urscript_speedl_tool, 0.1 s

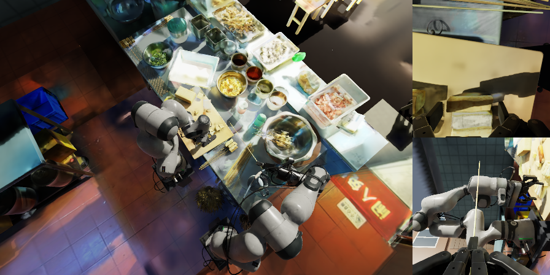R 304 1097 190, -92 0 40, 0 100 -1, 2. L -43 1392 420, -8 99 -8, -77 -11 -63, 81. Camera 1440, 0 95 30, 100 0 0

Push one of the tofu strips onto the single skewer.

speedl(in_tool([0.000, 0.000, 0.000, 0.00, 0.00, 0.00]), a=5) # right
rq_move(255) # right
speedl(in_tool([0.001, -0.004, 0.020, 0.00, 0.00, 0.00]), a=5) # left
rq_move(21) # left
